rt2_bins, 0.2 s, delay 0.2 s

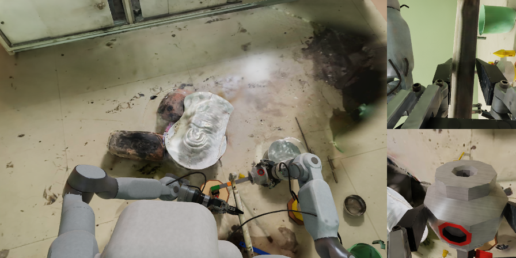R 441 -315 177, 17 38 -91, -89 -34 -31, 78. L 256 -219 264, -26 -96 0, 0 0 -100, 26. Camera -7 -37 1476, 45 1 -89, 5 -100 2

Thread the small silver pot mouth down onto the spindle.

0 128 128 128 128 128 128 162 129 129 132 127 128 128 255
